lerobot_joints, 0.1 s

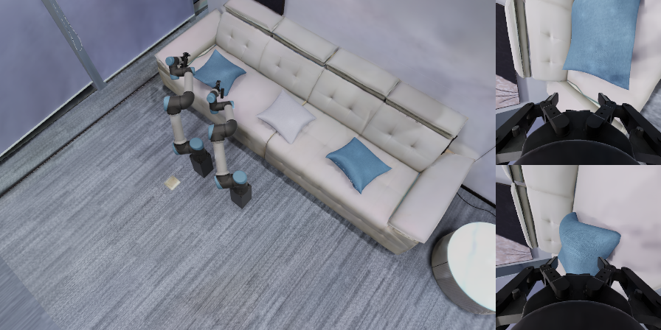R joints -131 -40 63 -174 -109 101, 572 496 569, 79 42 -45, -41 -19 -89, 85. L joints -133 -62 72 -143 -119 114, 542 847 689, 76 11 -64, -62 -14 -77, 85. Camera -813 -1030 2933, 35 30 -89, 64 -76 0
{"right_j1.pos": -130.8, "right_j2.pos": -40.3, "right_j3.pos": 63.0, "right_j4.pos": -174.3, "right_j5.pos": -109.0, "right_j6.pos": 101.2, "right_grip.pos": 100, "left_j1.pos": -133.4, "left_j2.pos": -62.0, "left_j3.pos": 71.7, "left_j4.pos": -143.1, "left_j5.pos": -118.6, "left_j6.pos": 113.8, "left_grip.pos": 100}

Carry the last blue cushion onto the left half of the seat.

{"right_j1.pos": -130.6, "right_j2.pos": -40.7, "right_j3.pos": 63.3, "right_j4.pos": -174.1, "right_j5.pos": -109.0, "right_j6.pos": 101.4, "right_grip.pos": 100, "left_j1.pos": -133.4, "left_j2.pos": -62.0, "left_j3.pos": 71.7, "left_j4.pos": -143.1, "left_j5.pos": -118.6, "left_j6.pos": 113.8, "left_grip.pos": 100}
